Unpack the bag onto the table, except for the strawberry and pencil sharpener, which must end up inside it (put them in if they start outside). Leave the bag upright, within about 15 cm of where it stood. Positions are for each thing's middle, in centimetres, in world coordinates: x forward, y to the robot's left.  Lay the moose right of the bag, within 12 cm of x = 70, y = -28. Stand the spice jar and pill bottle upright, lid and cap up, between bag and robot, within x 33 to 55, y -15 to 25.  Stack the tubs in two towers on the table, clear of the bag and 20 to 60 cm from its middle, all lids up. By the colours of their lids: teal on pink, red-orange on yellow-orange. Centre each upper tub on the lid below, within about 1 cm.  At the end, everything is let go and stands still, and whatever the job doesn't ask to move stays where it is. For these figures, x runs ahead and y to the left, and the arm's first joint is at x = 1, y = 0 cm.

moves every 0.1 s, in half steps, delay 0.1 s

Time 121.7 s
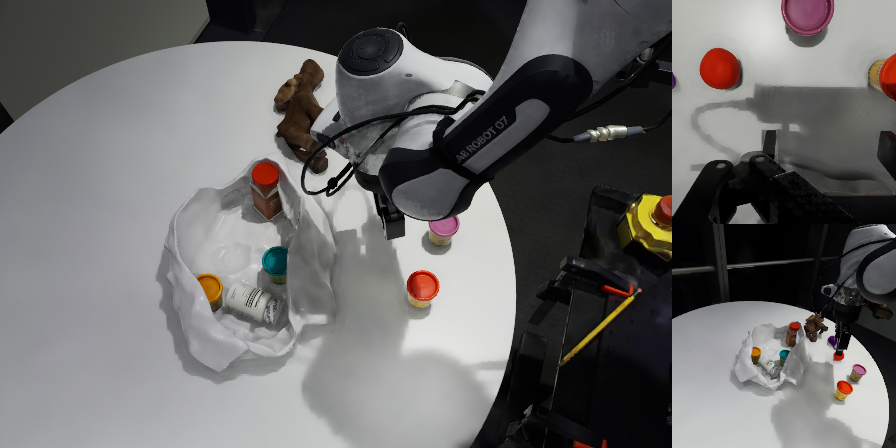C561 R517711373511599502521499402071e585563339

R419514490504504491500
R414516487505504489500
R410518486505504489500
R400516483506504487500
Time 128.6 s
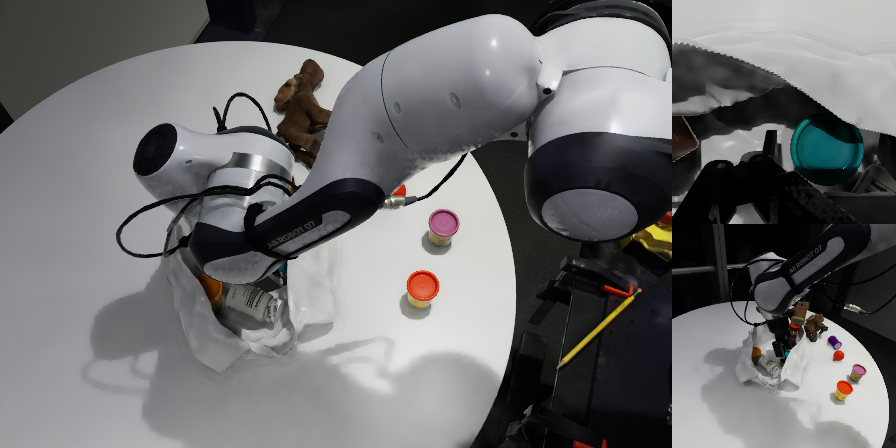C561 R478731363533594505521498402071e554605336

R492510507505500502460
R493508506504500500460
R494504504504500500460
R496502505503500499460
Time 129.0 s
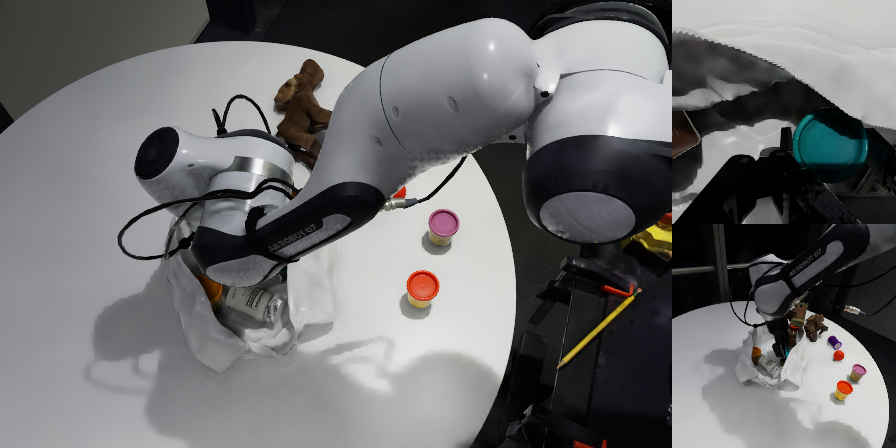C561 R477733363532594506521499402051e554606336

R497502503502500501460
R498502504500500500460
hold
hold
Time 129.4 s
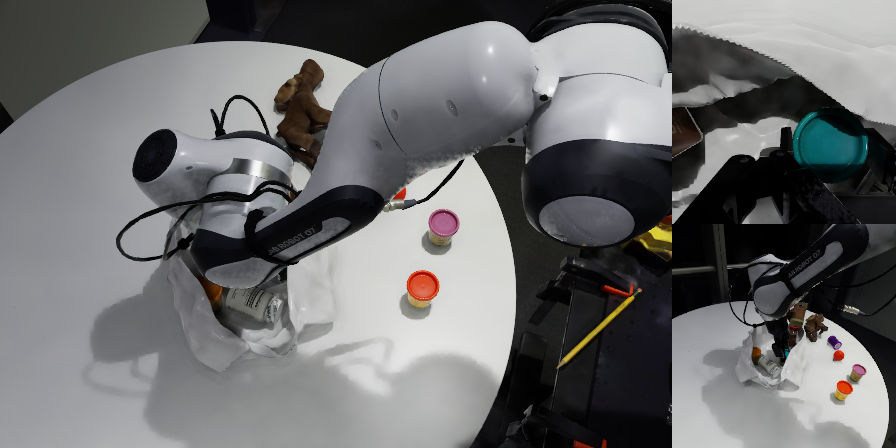C561 R476733363532594507521500402051e553606336

hold
hold
R484490502
R465480504
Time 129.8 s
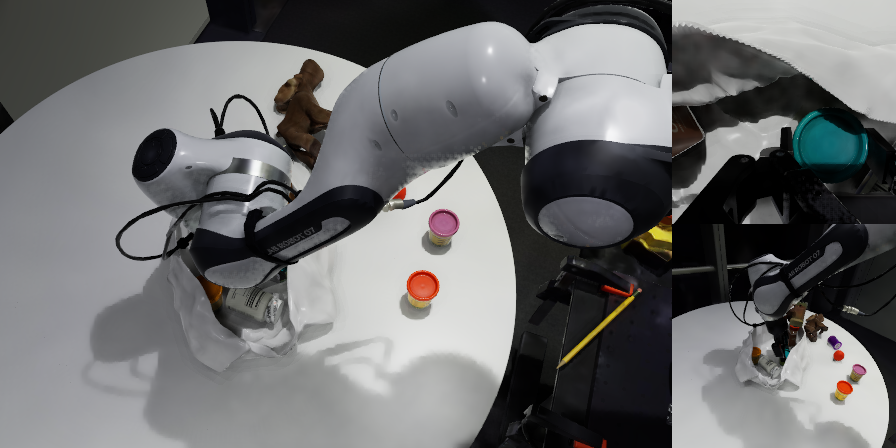C561 R476733364532594507521501402051e553607336

R457460503
R456440500
R461424494
R468414488
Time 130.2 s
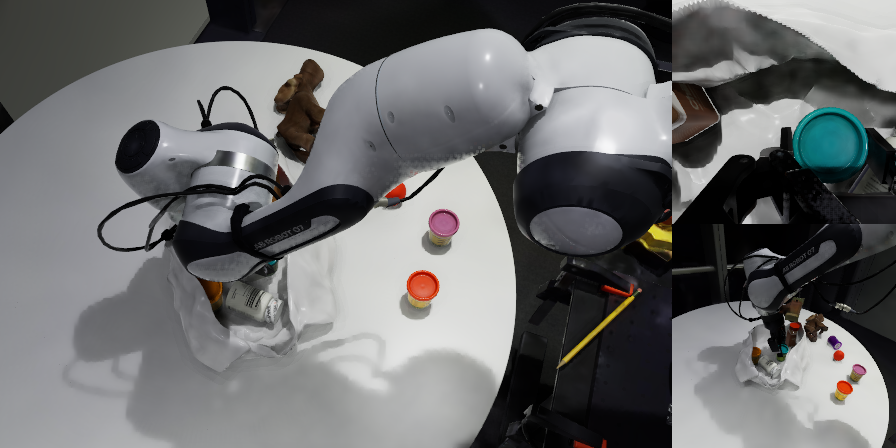C561 R471729365531595508520502402051e553610336

R480404486496502498490
R491394487495504498490
R529380493495508498490
R564368498495514498490
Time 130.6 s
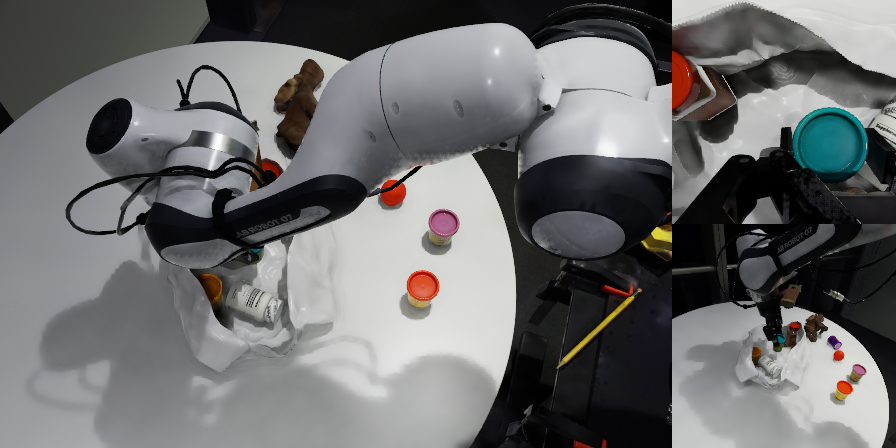C561 R466718366531595509520503402051e553608335

R596384501493516497490
R622406502491516496490
R636426500491516496490
R613450492492512499490
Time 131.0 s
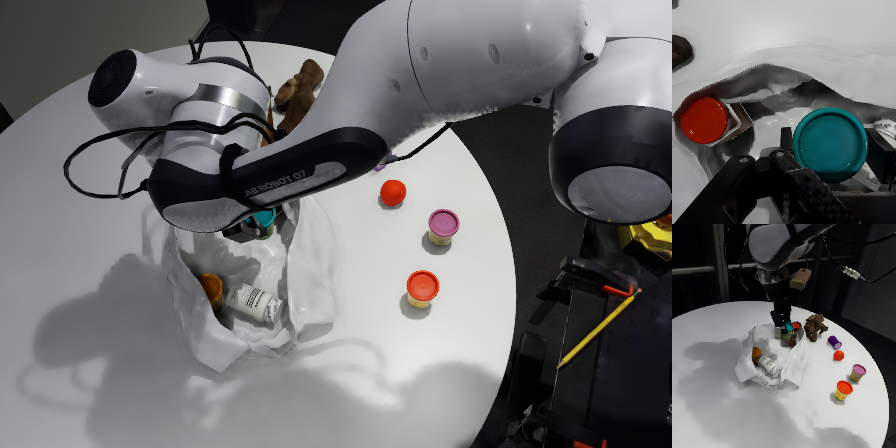C561 R473705370533594508514503401051e557596336

R612464489493512501490
R613470487495510502490
R620472491495512502490
R603472490495510502490
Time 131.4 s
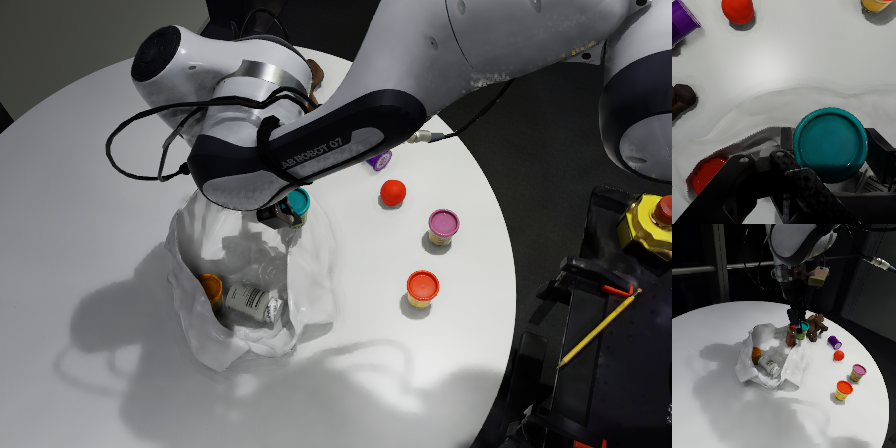C561 R486703372534594506509503400051e564584337

R605474490494510504490
R607476491494512504490
R618480492496512505490
R600480488496512505490
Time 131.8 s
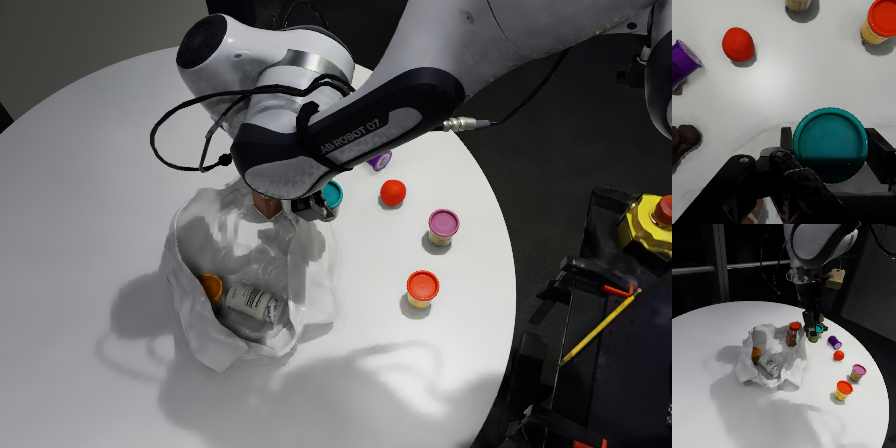C561 R498702375535594504505502400051e569577338

R602482489496512505490
R604484488496512505490
R614488490495512506490
R596488486495510506490
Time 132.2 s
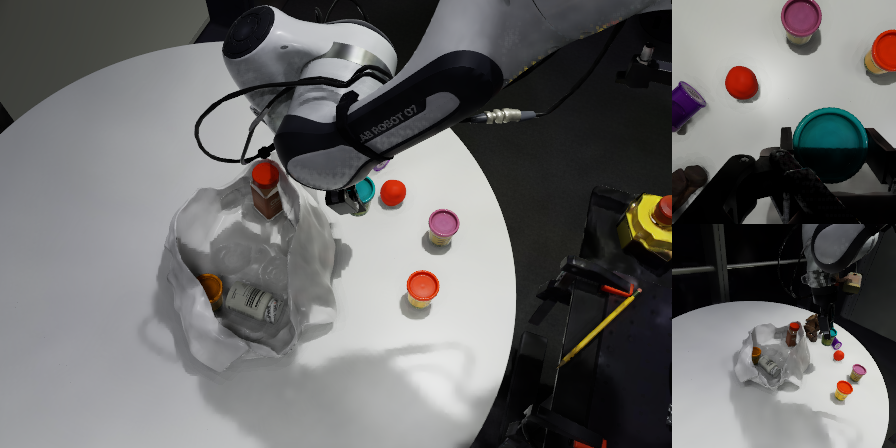C561 R509703378535594503500503400051e575571338

R598490487495510506490
R600492488495512506490
R610496490496512505490
R592494486496510505490
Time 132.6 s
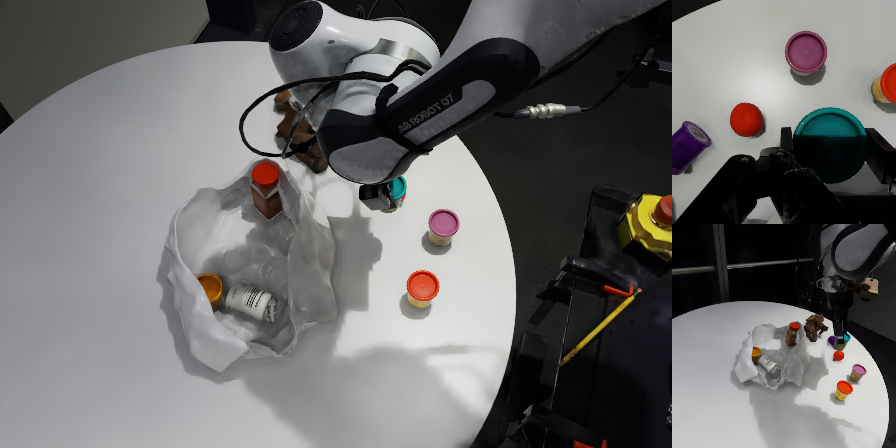C561 R521705381535594501495503400051e580567339

R593498489496510505490
R593504489495510506490
R596508491495510506490
R583504487495508506490
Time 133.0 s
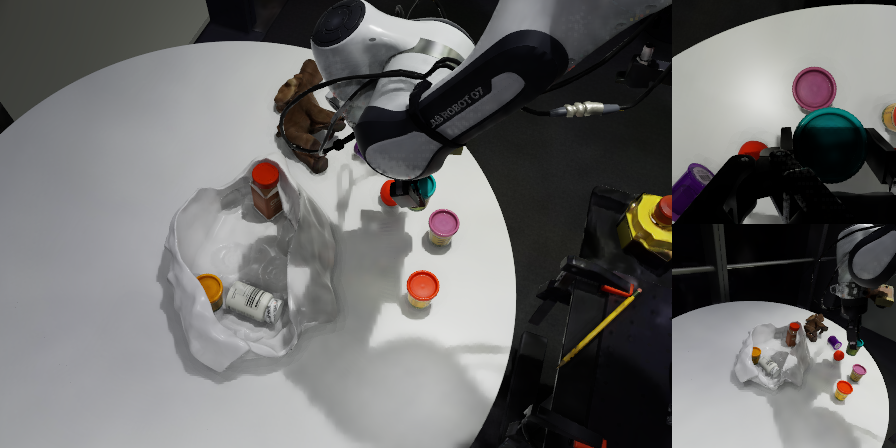C561 R533708383535594499490503401051e583564340

R563512482496506505490
R545516478496502505490
R532520477496500505490
R527518479496500505490
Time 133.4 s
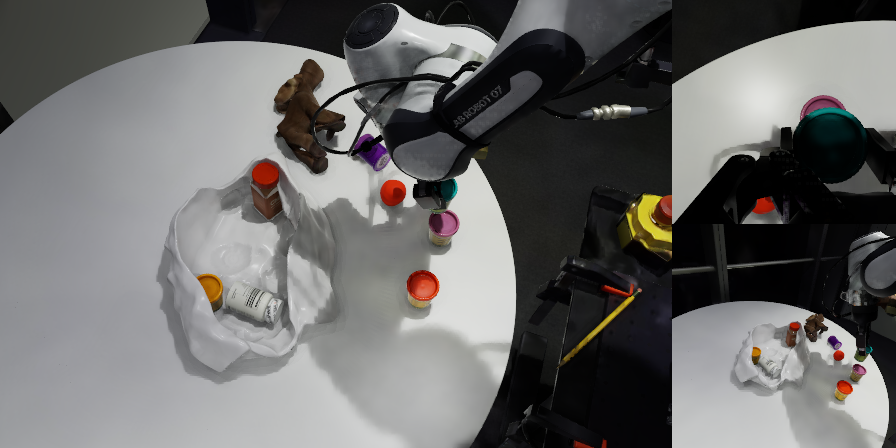C561 R540712384535594497486502401051e585564341

R521520483
R518518484
R514516484
R514516484
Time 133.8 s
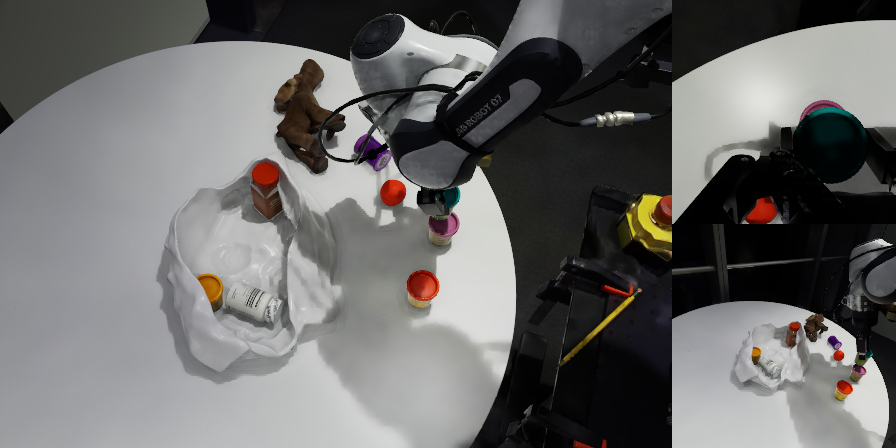C561 R542715383534594497486502401051e584565342

R512514483
R511514485
R511510485
R510504487
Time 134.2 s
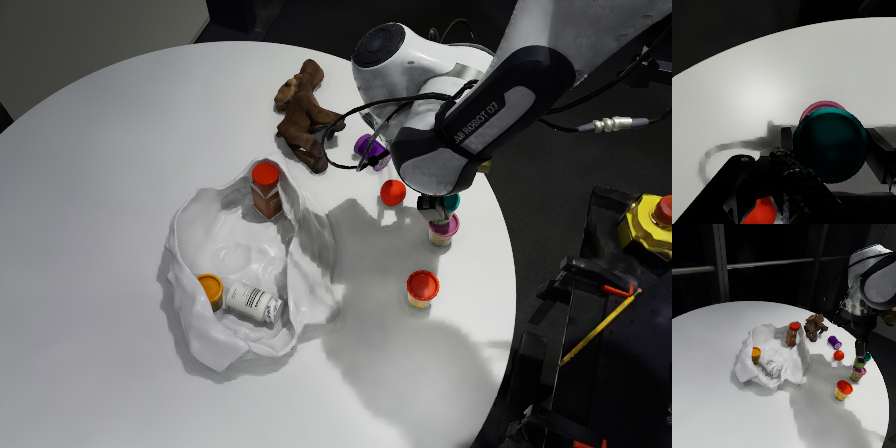C561 R542718383534594497487502401051e582566343

R510498487
R510496487
R510496487
R510496487
R510496487
R510496487
R510496487
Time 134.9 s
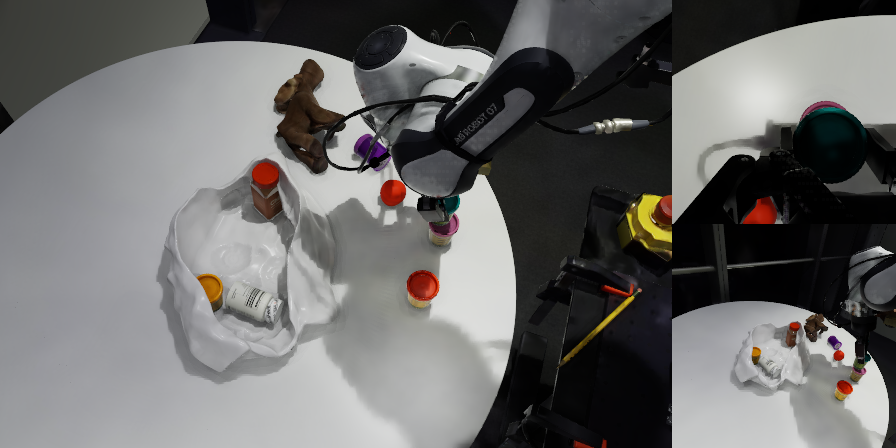C561 R542719383534594497486502401051e582566343

R508496488
R505496489
R501496494
R497496497
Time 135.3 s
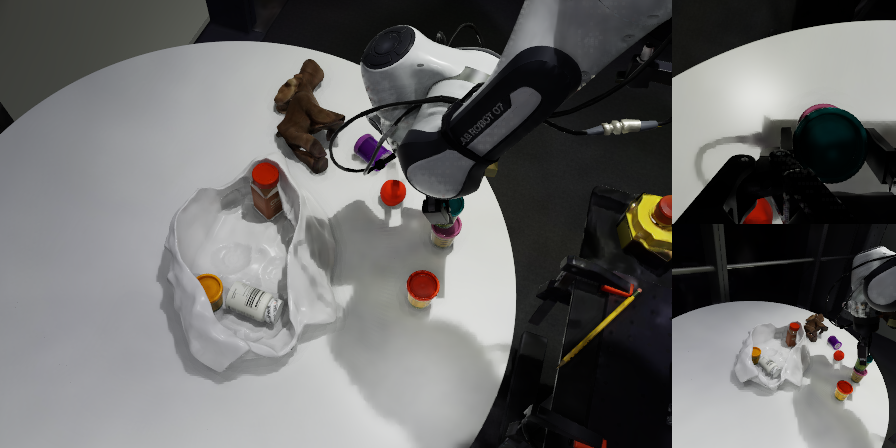C561 R544719382533594496486500401051e583565343

R496496500
R495496502
R496496505
R496496505
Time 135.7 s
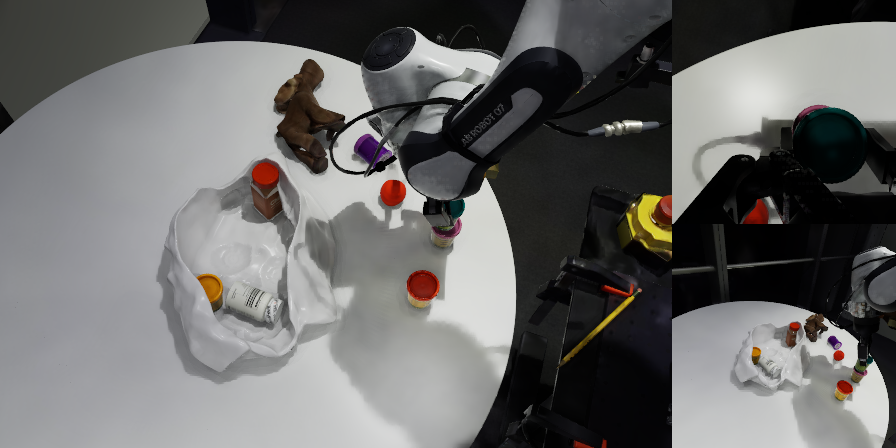C561 R544719381533594495486500401051e583565342

R496496505
R497498503
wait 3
R503502499
R506502496
R506502496
R506502496
R506502496
R506502496
R506502496
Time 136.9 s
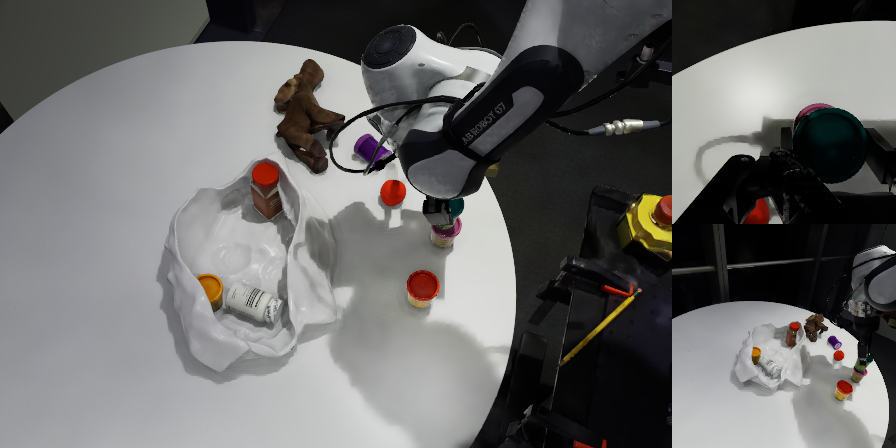C561 R543718381533594495486500401051e584565342

R505502498
hold
hold
hold
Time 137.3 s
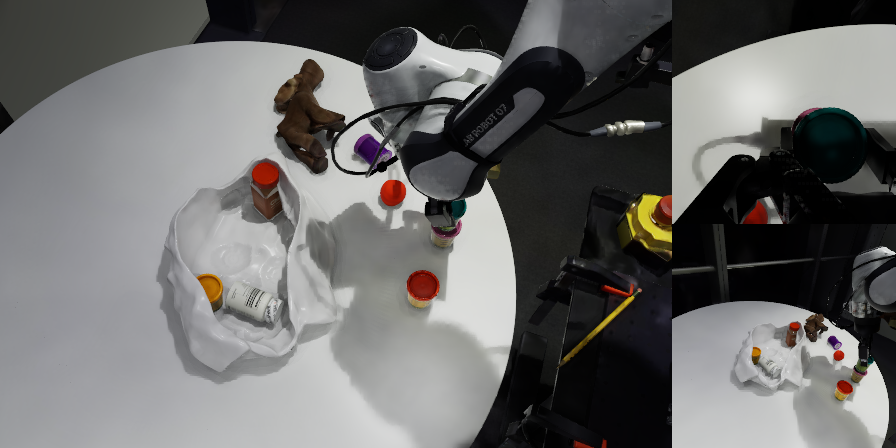C561 R544719381533594495486500401051e584565342

hold
R499500502502500501516
R499500502502500501516
R500498500502500501516
R502498501500500500510
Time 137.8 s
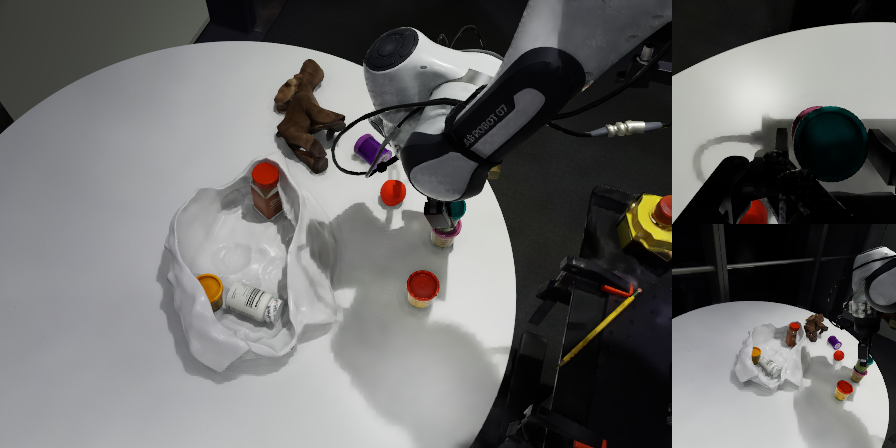C561 R544719381533594495486500401061e584565342

hold
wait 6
R492480503
R485456504
R462438496503502503500
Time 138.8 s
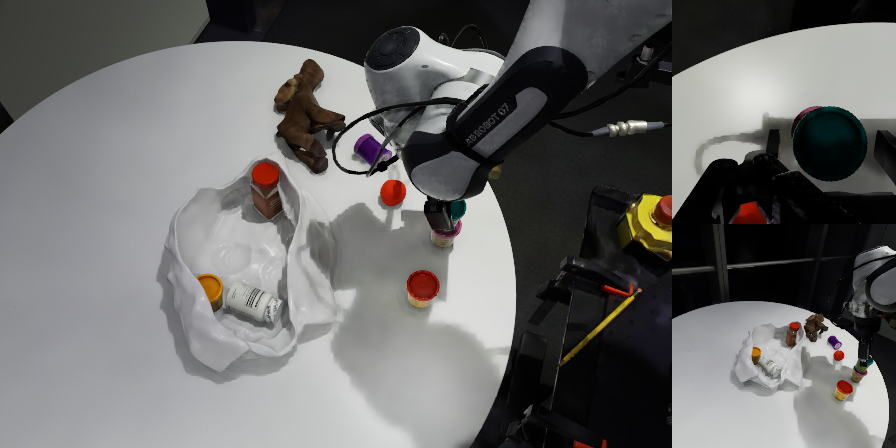C561 R544718381532595496486500401067e585564342

R445426486503504508500
R424438470503506512500
R413458454502508514500
R406476445502510516500
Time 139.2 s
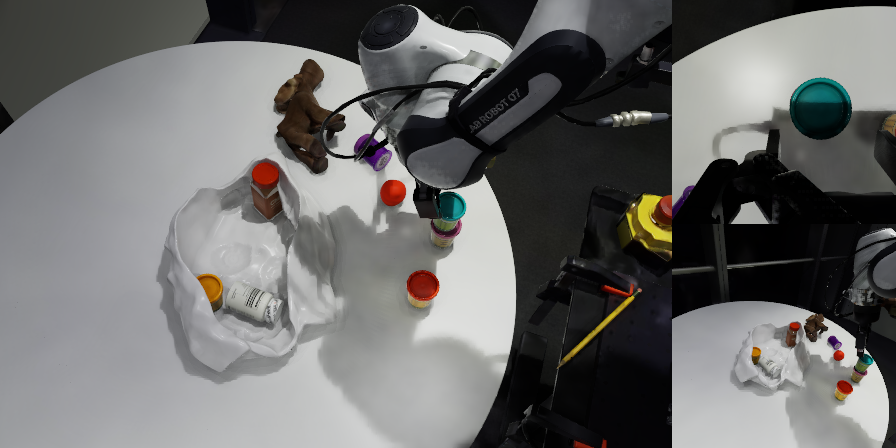C561 R537710380527596498486502401067e588561339

R428490456501510512500
R424500459502510514500
R417504460503510517500
R405504457502512521500
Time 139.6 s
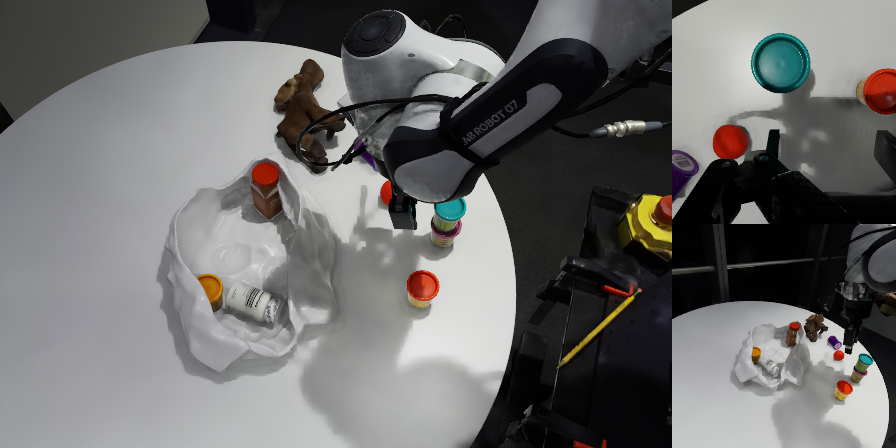C561 R527707374520598499483502401067e588560336

R422506463502510516500
R419510461502510516500
R412514461502510516500
R400518455502510521500
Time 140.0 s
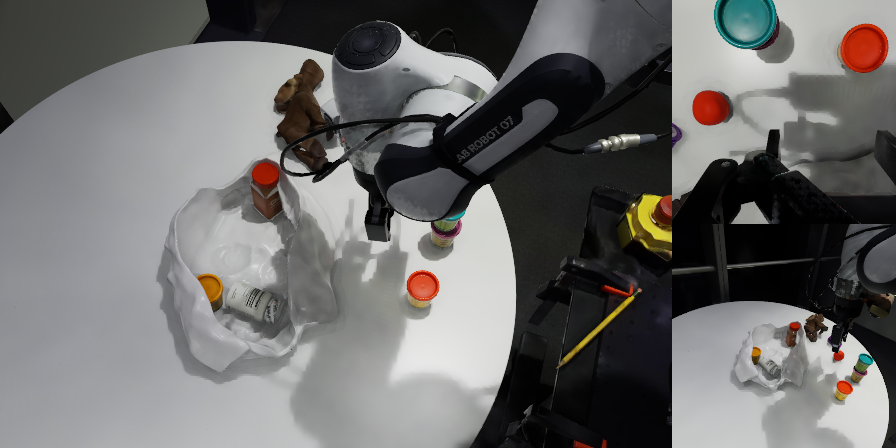C561 R517706369511599500480503402067e587560334

R418518463500510515500
R414522461502510516500
R410524462502510516500
R399524457503512519500
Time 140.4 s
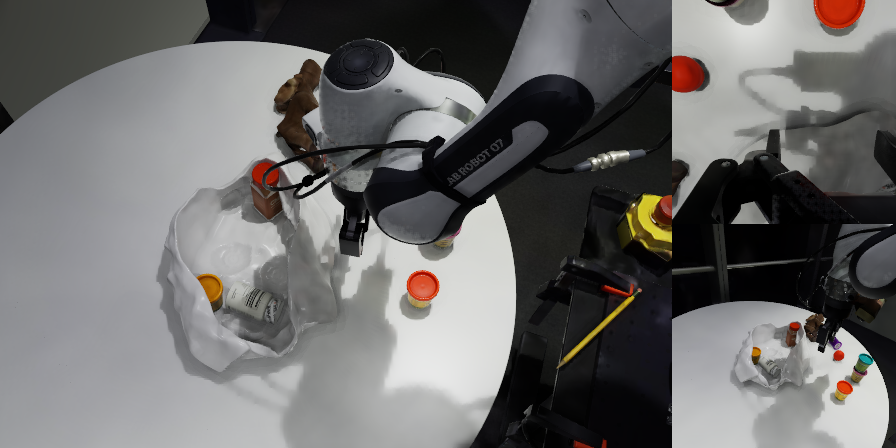C561 R507707363502600502477503403067e585561333

R418524463501510513500
R414526461500510515500
R410528462502510516500
R399530457502510521500
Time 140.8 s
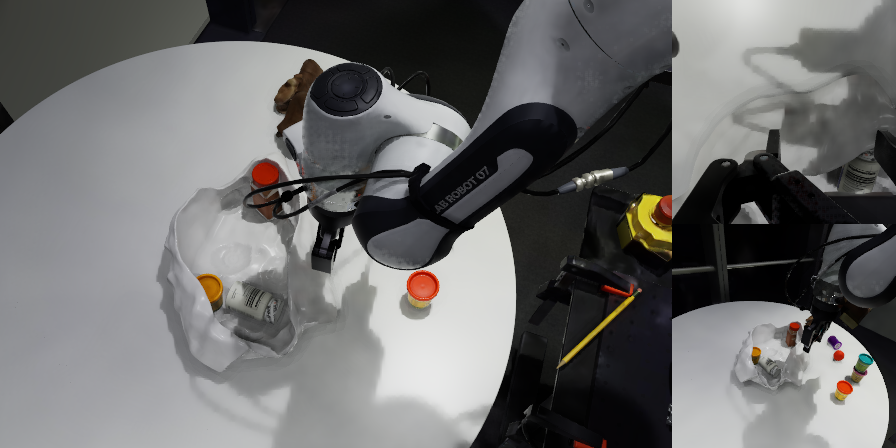C561 R496708358494600504474502403067e581563332

R417528465502508514500
R419532466502508514500
R423532472502508514500
R423532476502508514500
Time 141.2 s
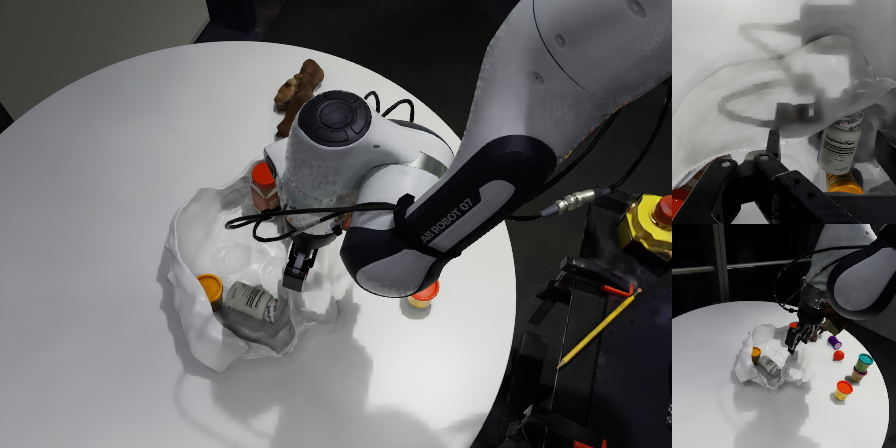C561 R486709352485599505471501404067e576566330

R430532480503508512500
R438530483502508510500
R447530487503506508500
R453530492504506506500
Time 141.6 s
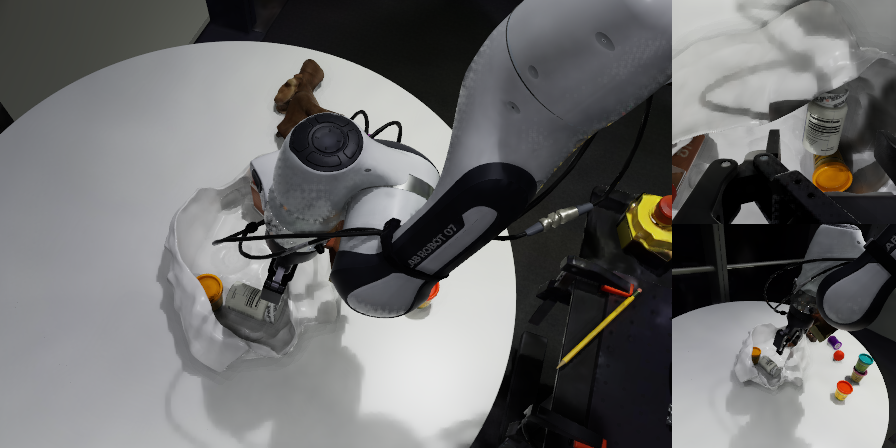C561 R479711349479598507469500405067e573570328

R459530495502504505500
R462530496502504505500
R465530495502504505500
R465528495503504503500
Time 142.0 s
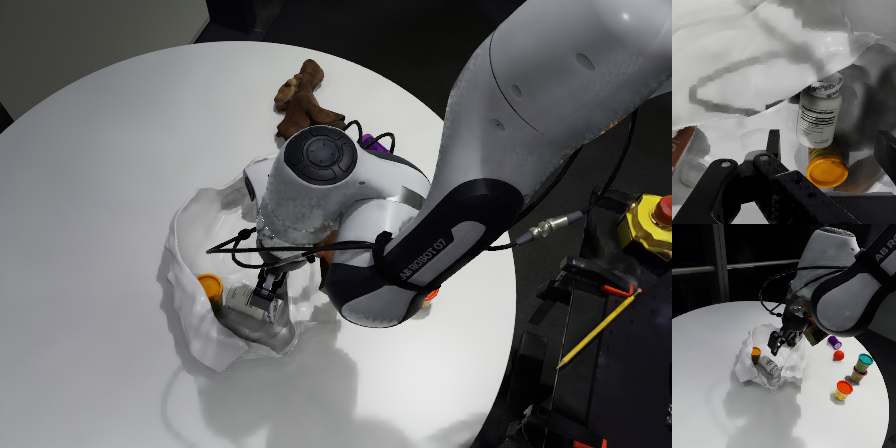C561 R475713348476597507467499405067e570572327

R468528494
R471524496
R475520497
R480518500
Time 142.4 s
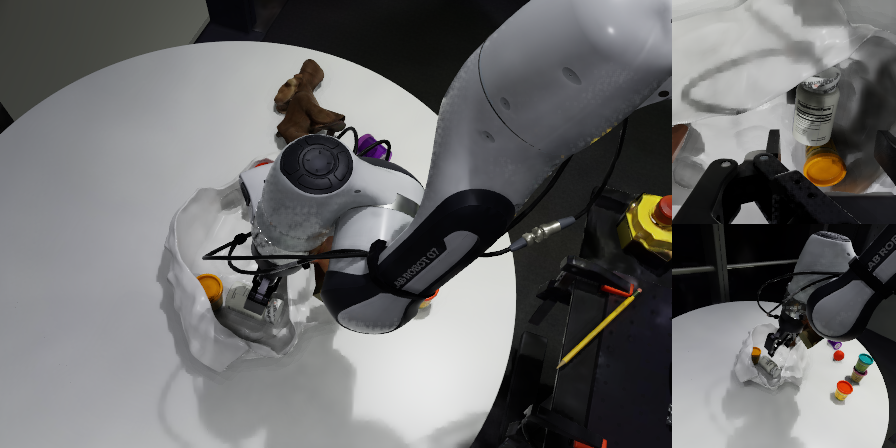C561 R473715347475597508467499406067e569574326

R482516501
R483516499
R483516499
R486516498
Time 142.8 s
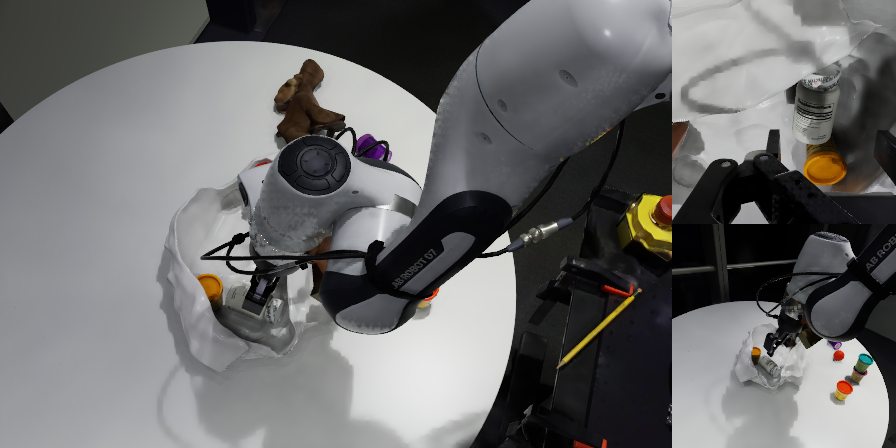C561 R472715347475596508466499406067e568574326

R489514500
R493508501
R497502503
hold
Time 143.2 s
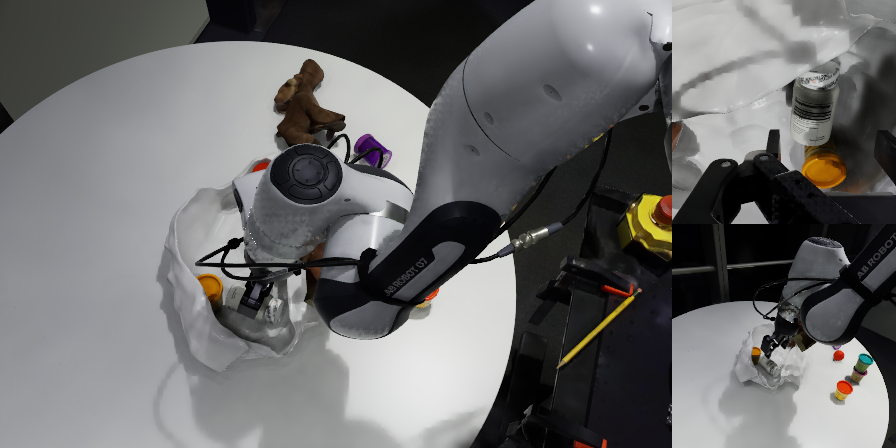C561 R470717347475596509466500406067e566576326

R502496501
R503496499
R505496498
R505496498
R505496498
R505496498
R505496498
R505496498
R505496498
R505496498
R505496498
R505498498
R505498498
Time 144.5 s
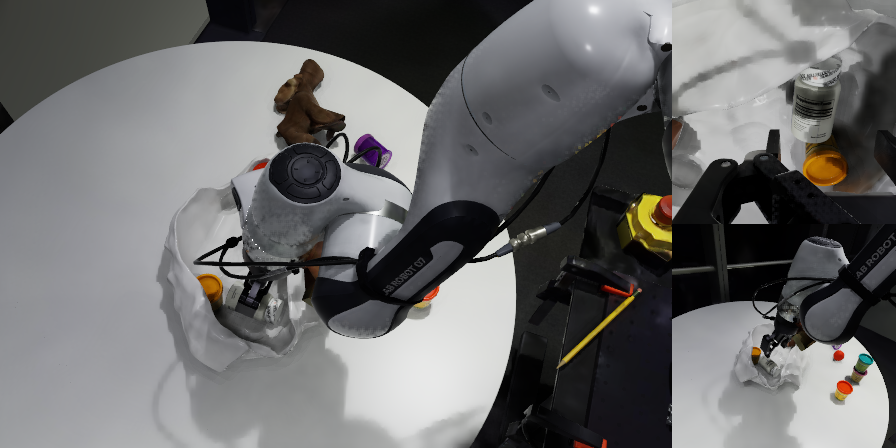C561 R470717347475596509466500406067e566576326

R505500498
R503500499
hold
hold
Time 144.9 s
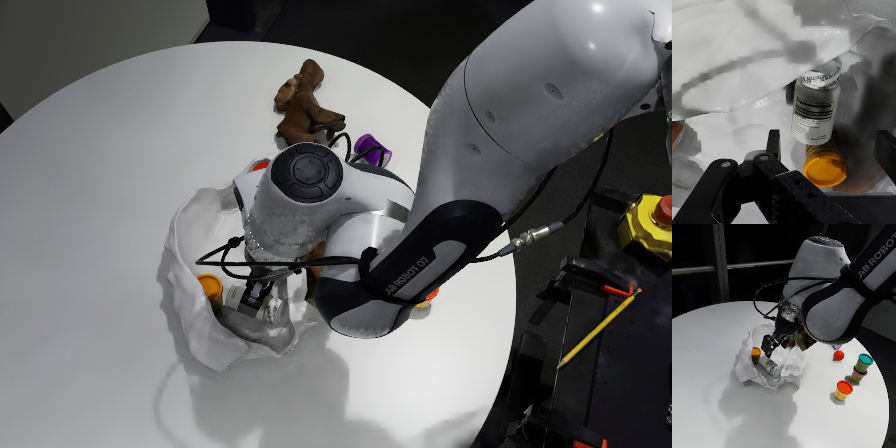C561 R471717347475596509466500406067e566576326

hold
R488518501499502502500
R478536505
R473558507499504502500
R465580509
R460588511
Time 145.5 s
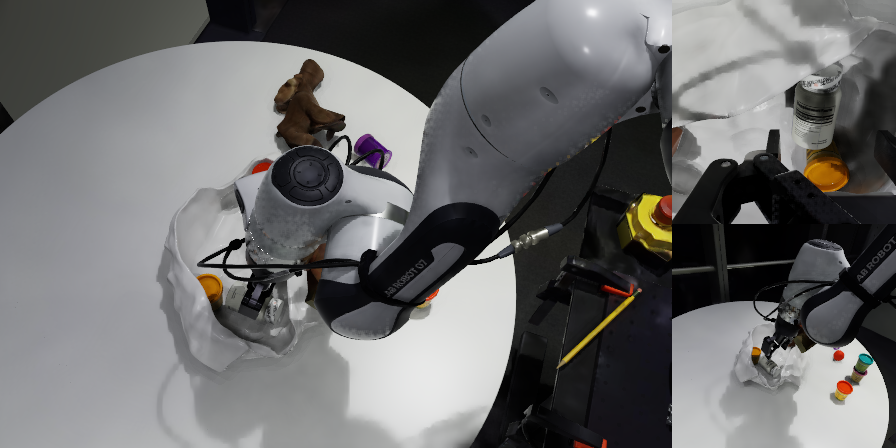C561 R471719347476597509465500406067e565578326

R459588512
R461568513
R463558514
R465550515
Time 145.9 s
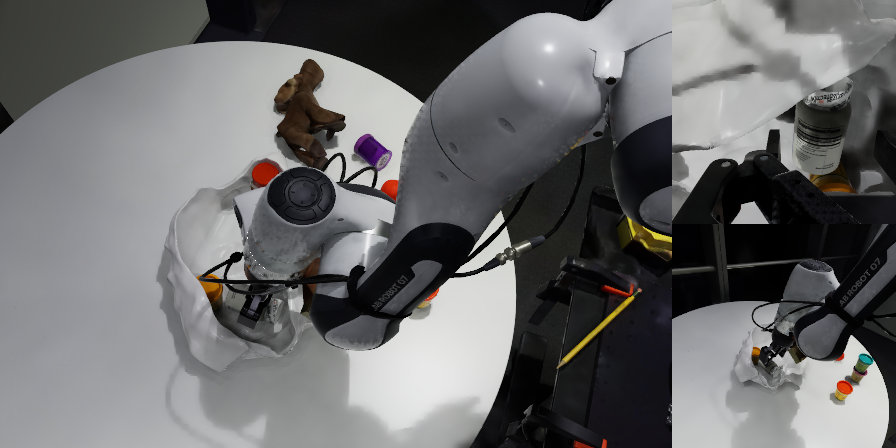C561 R469729347476597509465500406067e561585327

R467546514
R469542510
R473542507
R475540506
